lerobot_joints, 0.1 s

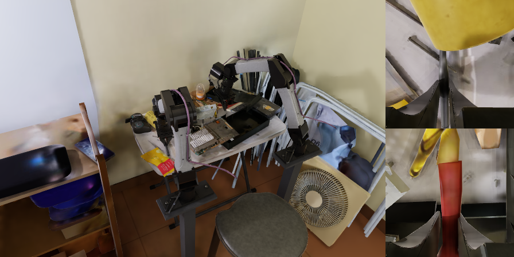R joints 23 119 97 -55 4 12, 388 -128 64, 24 3 -97, 18 -98 2, 18. L joints -7 97 55 -28 2 4, 322 250 16, 34 -8 -94, -19 -98 1, 10. Camera -639 590 930, 69 -35 -63, -45 -89 0
{"right_j1.pos": 23.0, "right_j2.pos": 119.0, "right_j3.pos": 97.1, "right_j4.pos": -54.7, "right_j5.pos": 4.0, "right_j6.pos": 12.4, "right_grip.pos": 20, "left_j1.pos": -6.8, "left_j2.pos": 96.9, "left_j3.pos": 55.0, "left_j4.pos": -28.1, "left_j5.pos": 2.1, "left_j6.pos": 4.1, "left_grip.pos": 11}

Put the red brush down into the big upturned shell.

{"right_j1.pos": 21.8, "right_j2.pos": 116.7, "right_j3.pos": 108.0, "right_j4.pos": -62.5, "right_j5.pos": 2.7, "right_j6.pos": 10.5, "right_grip.pos": 0, "left_j1.pos": -6.7, "left_j2.pos": 97.6, "left_j3.pos": 54.2, "left_j4.pos": -28.1, "left_j5.pos": 1.8, "left_j6.pos": 4.3, "left_grip.pos": 0}
